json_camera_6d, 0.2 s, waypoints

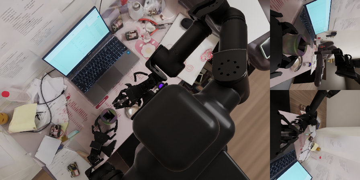R -80 64 990, -77 48 42, -52 -85 2, 17. L -136 143 1155, 31 -92 25, 95 32 -4, 83. Camera 1217, 0 -11 -99
{"right": {"position": [-0.080, 0.064, 0.990], "rotation": [-0.368, 0.198, -0.909, -0.521, -0.853, 0.025], "gripper": 0.017}, "left": {"position": [-0.136, 0.143, 1.155], "rotation": [0.045, -0.248, -0.968, 0.948, 0.315, -0.037], "gripper": 0.083}}

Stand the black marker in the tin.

{"right": {"position": [-0.115, 0.094, 0.962], "rotation": [-0.214, 0.020, -0.977, -0.463, -0.882, 0.084], "gripper": 0.002}, "left": {"position": [-0.135, 0.142, 1.154], "rotation": [0.044, -0.250, -0.967, 0.948, 0.315, -0.039], "gripper": 0.071}}
